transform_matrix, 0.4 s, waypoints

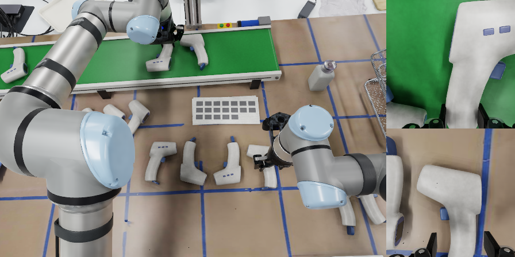R 371 -217 55, -3 4 -100, 5 -100 -4, 59. L 840 98 103, 17 -2 -99, 3 100 -1, 38. Camera 178 -13 815, 40 4 -91, -3 -100 -5
right matrix: 0.998 0.051 -0.025 0.371 0.052 -0.998 0.039 -0.217 -0.023 -0.040 -0.999 0.055; gripper: 0.059
left matrix: -0.985 0.027 0.168 0.840 0.025 1.000 -0.019 0.098 -0.169 -0.015 -0.986 0.103; gripper: 0.038

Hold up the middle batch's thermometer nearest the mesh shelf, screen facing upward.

right matrix: 0.993 0.119 -0.004 0.369 0.119 -0.993 0.003 -0.220 -0.004 -0.003 -1.000 0.050; gripper: 0.058
left matrix: -0.986 0.028 0.167 0.839 0.025 1.000 -0.019 0.098 -0.168 -0.014 -0.986 0.161; gripper: 0.056
